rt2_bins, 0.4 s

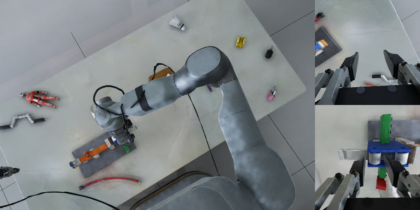R 379 32 135, -1 0 -100, -3 100 0, 35. L 443 476 189, 1 -24 -97, 46 86 -21, 44. Camera 143 0 1365, 21 -12 -97, -48 -88 0

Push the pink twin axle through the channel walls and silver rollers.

0 128 128 134 128 128 128 165 128 128 128 128 128 128 142
